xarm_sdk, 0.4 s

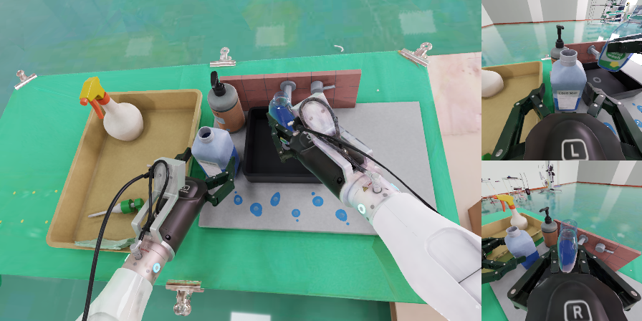R 511 66 159, 76 57 -33, 60 -80 1, 35. L 452 209 99, 92 -18 -35, -19 -98 0, 96. Camera 142 -2 700, 43 22 -88, 11 -98 -19
right.set_servo_cartesian([510.5, 65.7, 159.1, 178.3, -71.0, 38.5])
right.set_gripper_position(313)
left.set_servo_cartesian([451.7, 209.2, 98.5, 179.9, -69.8, -11.0])
left.set_gripper_position(844)

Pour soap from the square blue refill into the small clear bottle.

right.set_servo_cartesian([510.6, 65.5, 158.8, 178.3, -71.1, 38.5])
right.set_gripper_position(0)
left.set_servo_cartesian([464.5, 203.5, 93.5, 180.5, -70.3, -11.5])
left.set_gripper_position(482)
